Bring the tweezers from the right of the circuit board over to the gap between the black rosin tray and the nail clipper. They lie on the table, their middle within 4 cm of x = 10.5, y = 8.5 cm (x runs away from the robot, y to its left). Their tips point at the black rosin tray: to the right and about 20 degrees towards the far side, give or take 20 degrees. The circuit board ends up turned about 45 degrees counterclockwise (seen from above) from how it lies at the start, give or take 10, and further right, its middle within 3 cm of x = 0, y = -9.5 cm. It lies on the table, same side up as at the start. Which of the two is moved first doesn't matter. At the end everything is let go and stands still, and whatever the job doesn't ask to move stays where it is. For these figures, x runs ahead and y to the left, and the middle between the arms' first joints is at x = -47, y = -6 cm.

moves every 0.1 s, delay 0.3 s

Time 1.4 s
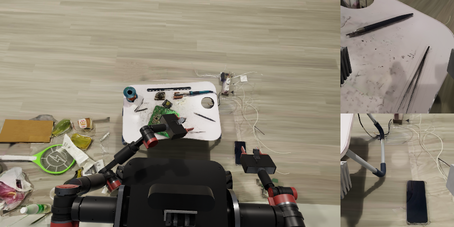C568 R610784319500564577600502499071e622761197 L534792353576559527545482412070e428767285

L494506501503514518500e511456537
L487505506502510516500e510460529
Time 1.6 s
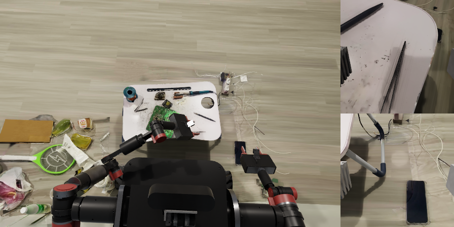C568 R610784319500564577600502499071e622761197 L542794347571569514528489405070e432758297

L485502510502507513500e508467521
L486501510502504510500e506475514
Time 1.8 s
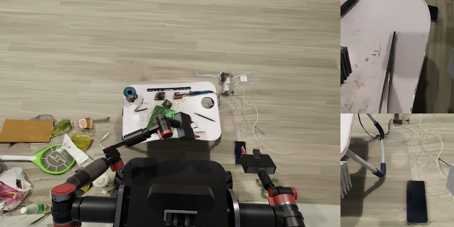C568 R610784319500564577600502499071e622761197 L543796345562578506516495401070e435749306

L491499507501502506500e503485508
L496500503e501495503
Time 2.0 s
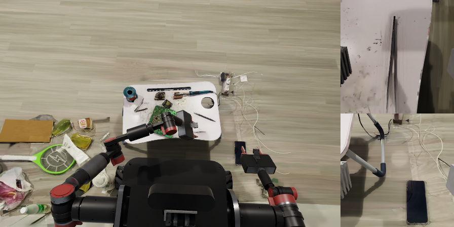C568 R610784319500564577600502499071e622761197 L540797346553585503508499400070e438741312

L498501502
L498501502
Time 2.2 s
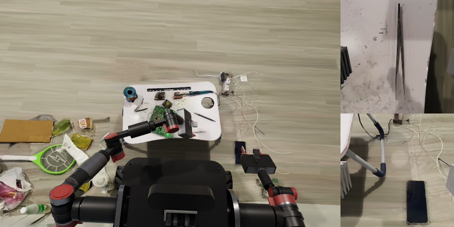C568 R610784319500564577600502499071e622761197 L538797348548588503505501400070e439737314

L498501502
L498501502
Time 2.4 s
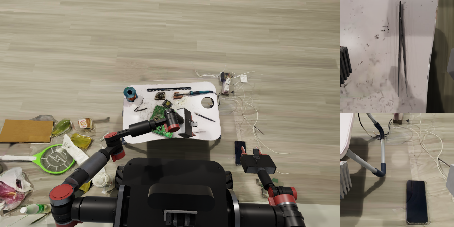C568 R610784319500564577600502499071e622761197 L538797348547588503504502400070e439735315

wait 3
L502503501e504499499
L507511501499499503500e516497496
L512518500499499505500e529494493
L515520497500500506500e533492491
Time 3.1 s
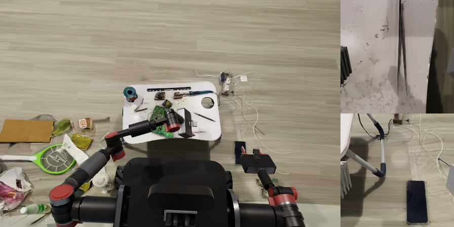C568 R610784319500564577600502499071e622761197 L537797348546589503505501400070e440735314

L512518495500500506500e531491491
L507511496500500504500e520494493
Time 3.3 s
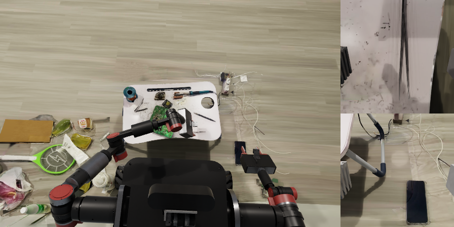C568 R610784319500564577600502499071e622761197 L539800349543590503506500400070e444734313

L503504498e508498497
hold
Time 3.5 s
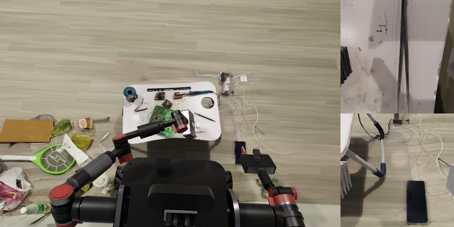C568 R610784319500564577600502499071e622761197 L541805348539592503506501400070e450733311

hold
hold
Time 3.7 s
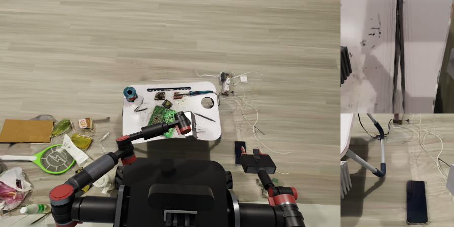C568 R610784319500564577600502499071e622761197 L543806347537593503506501400070e453732310

hold
L500501501499500500460
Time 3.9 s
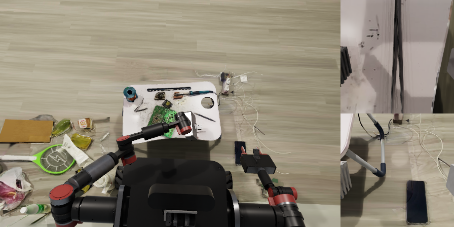C568 R610784319500564577600502499071e622761197 L543807347537593503506501400070e454732310

L500502501499500500460
L500502500500500500461
L501502500500500500474e506510491
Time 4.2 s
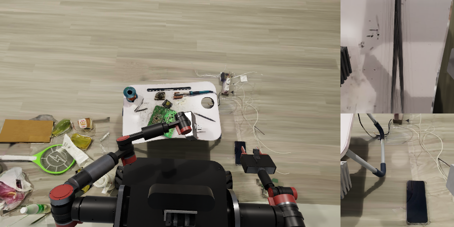C568 R610784319500564577600502499071e622761197 L543807347537593503506501400065e454732310

L500502500500500500486e508511489
L500503499500500500495
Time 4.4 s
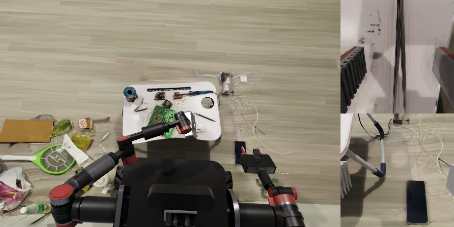C568 R610784319500564577600502499071e622761197 L542808347537593503506501400042e454732309

L500503499
L500503500
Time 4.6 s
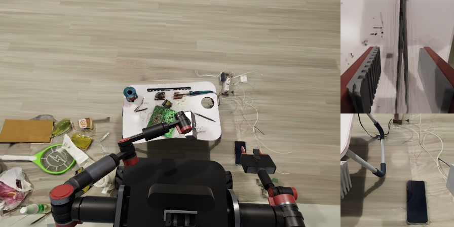C568 R610784319500564577600502499071e622761197 L543808348537593503506501400026e455734308

L500503500e508505492
L500503500e508506490
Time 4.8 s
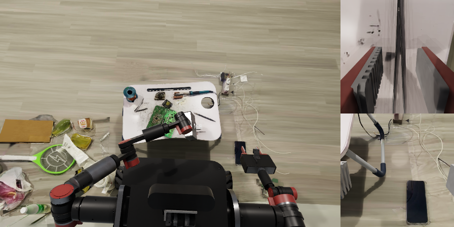C568 R610784319500564577600502499071e622761197 L543808347537593503506501400023e456735307

L501503499
L501503499
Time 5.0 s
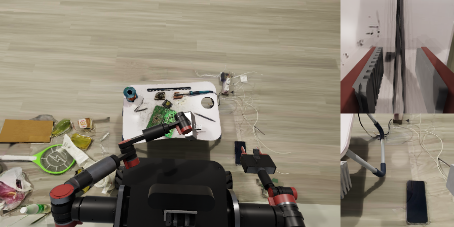C568 R610784319500564577600502499071e622761197 L543808348537593503506501400023e456735306

L500502499
L500502500
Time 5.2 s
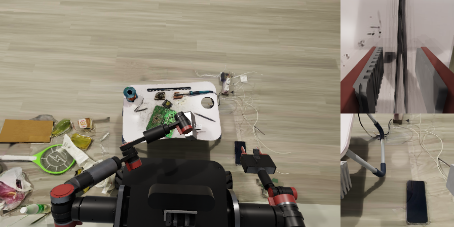C568 R610784319500564577600502499071e622761197 L543809348537593503506501400023e457737305

L500503500
L500503499
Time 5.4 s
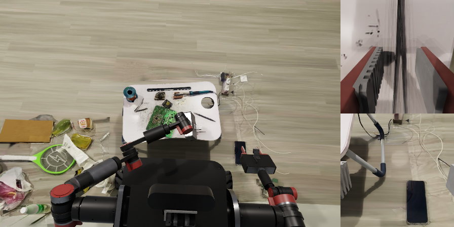C568 R610784319500564577600502499071e622761197 L543810347537593503506501400023e458737304

L500503499e505502495
L500503500e505501495
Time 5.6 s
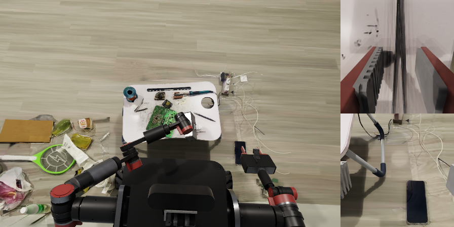C568 R610784319500564577600502499071e622761197 L543810347537593503506501400023e458737304

L501503499
L500500500
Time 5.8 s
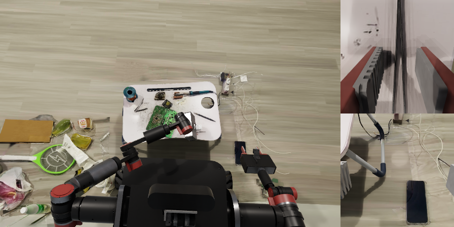C568 R610784319500564577600502499071e622761197 L543810348537593503506501400023e458737304

L500500500
hold
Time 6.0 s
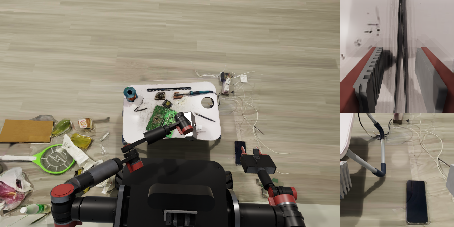C568 R610784319500564577600502499071e622761197 L543811348537593503506501400023e459738303

L500500499
L499499499
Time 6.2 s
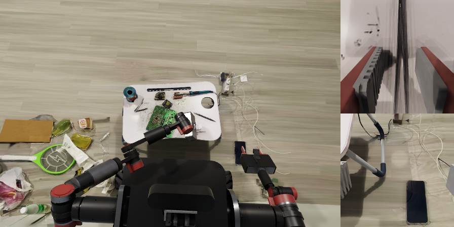C568 R610784319500564577600502499071e622761197 L543811348537593503506501400023e459737303

hold
hold
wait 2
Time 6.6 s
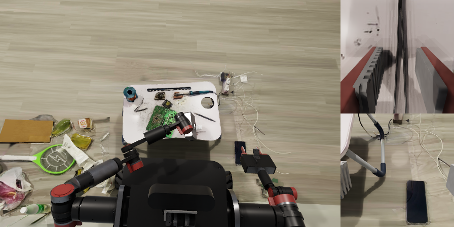C568 R610784319500564577600502499071e622761197 L543811348537593503506501400023e459738303

L501500499500500500495
L501500498500500500495
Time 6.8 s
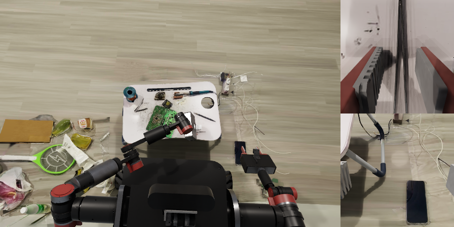C568 R610784319500564577600502499071e622761197 L543811348537593503506501400023e458738303

L500500499500500500492
L500500500500500500492
L500500500500500500493
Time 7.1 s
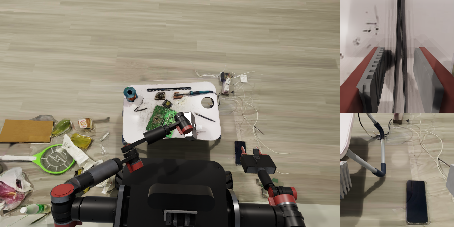C568 R610784319500564577600502499071e622761197 L543811347537593503506501400020e458738303

L500500500500500500495
L500500500500500500495
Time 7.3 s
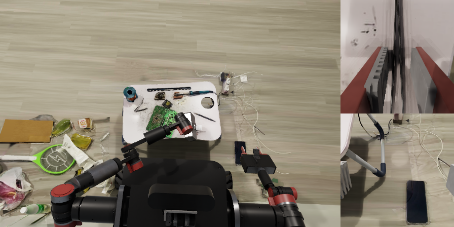C568 R610784319500564577600502499071e622761197 L543811347537593503506501400014e458738303

L500500500500500500495
L500500500500500500495
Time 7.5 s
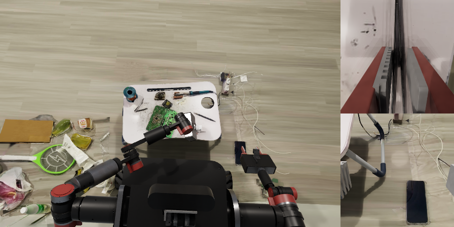C568 R610784319500564577600502499071e622761197 L543811347537593503506501400009e458738303

L500500500500500500495
L500500500500500500495
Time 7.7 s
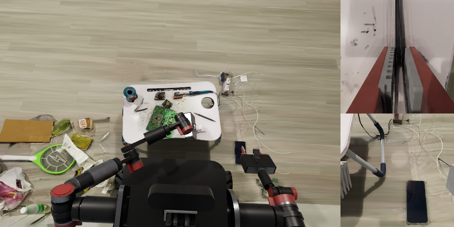C568 R610784319500564577600502499071e622761197 L543811347537593503506501400007e458738303

L500486500500500500506
L500472500
L491460503500493500500
L482452505500486500500
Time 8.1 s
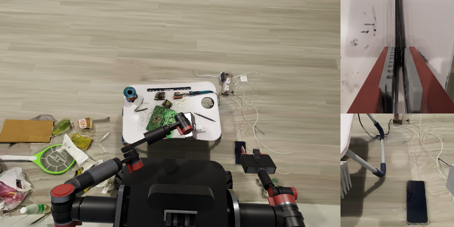C568 R610784319500564577600502499071e622761197 L543810347537593503506500400007e458738303

L488472503492470499500
L497494500483455497500
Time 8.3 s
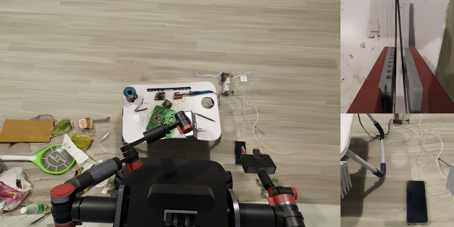C568 R610784319500564577600502499071e622761197 L542802347537593503509500400007e457738304

L500501499481453496500
L500501499481453496500
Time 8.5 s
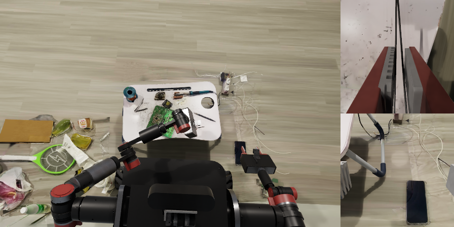C568 R610784319500564577600502499071e622761197 L539793348537593507525498403007e455739304

L500500499481452496500
L501500500482452496500e504502495
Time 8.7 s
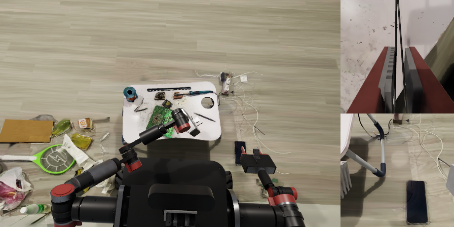C568 R610784319500564577600502499071e622761197 L539792349536593507558484420007e456741302

L501500499490474497500e498501501
L500500499498496499500
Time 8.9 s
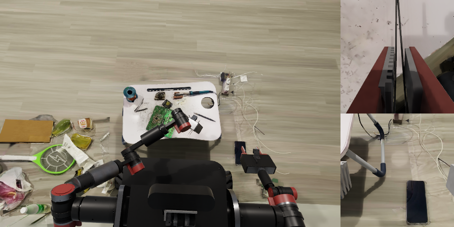C568 R610784319500564577600502499071e622761197 L539792349536593507582472450007e459741300

hold
hold
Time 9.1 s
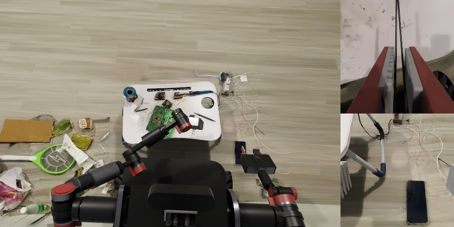C568 R610784319500564577600502499071e622761197 L539793348537593507592465481007e460742298

hold
L499500502500499500500e500500500
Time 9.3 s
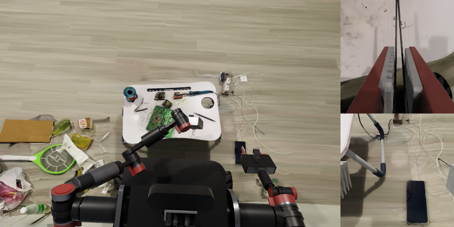C568 R610784319500564577600502499071e622761197 L539792348537593507592465484007e459742299

L495501505499496501500e499499501
L490503509498491501500e498499502
L486503514498486502500e497499503
L480504519497482502500e496498504
L476505522496480502500e496498505
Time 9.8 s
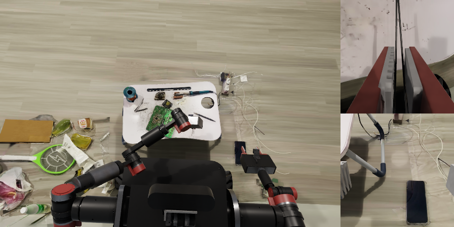C568 R610784319500564577600502499071e622761197 L538793350536593508593465488007e459742299

L473505523496477503500e496496506
L470504525496474503500e495497506
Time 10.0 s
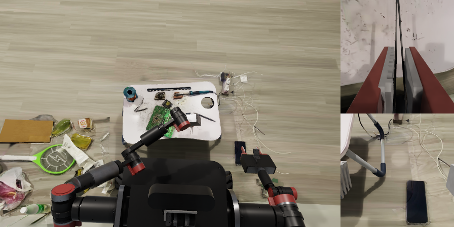C568 R610784319500564577600502499071e622761197 L534793353534594510594466500007e459742300

L466505526496471502500e494497506
L464504526496470502500e493498506
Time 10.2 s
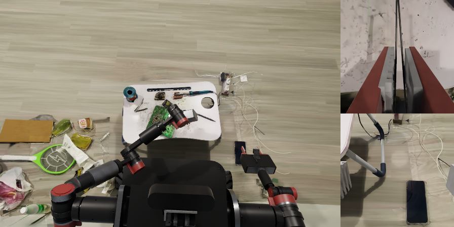C568 R610784319500564577600502499071e622761197 L529795358530594512593468517007e458741301

L462503526497469502500e493496507
L461502525498468501500e493497507
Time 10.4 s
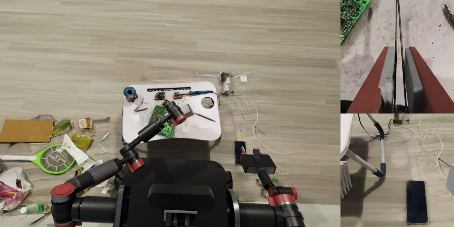C568 R610784319500564577600502499071e622761197 L523796364526595515588470537007e457740302

L460503523498468501500e493496507
L461502522498468501500e494494507
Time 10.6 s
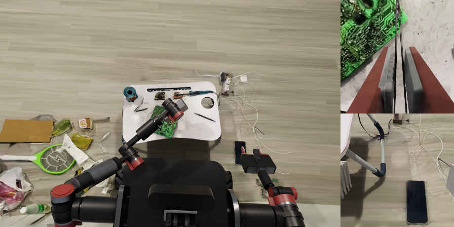C568 R610784319500564577600502499071e622761197 L515797370521596517577473558007e455740303

L461500520499469501500e494494507
L462499518499470501500e494495507
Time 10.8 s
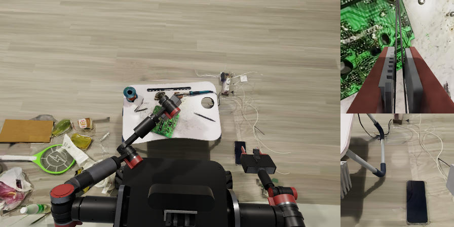C568 R610784319500564577600502499071e622761197 L506797376515597520560475576007e454739305

L464499516500471500500e494494506
L467498514501473500500e494496505
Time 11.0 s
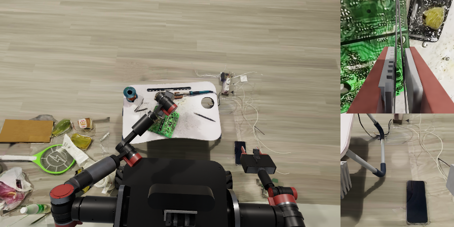C568 R610784319500564577600502499071e622761197 L498798381509597522539476589007e452738306

L469499512500476500500e495495505
L473498511501479500500e496495505
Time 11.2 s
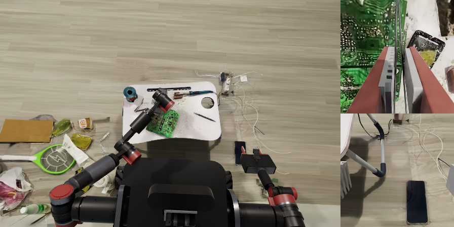C568 R610784319500564577600502499071e622761197 L490798385504597523518477596007e451737308

L477499508501482500500e496498503
L482499505501485500500e497498503
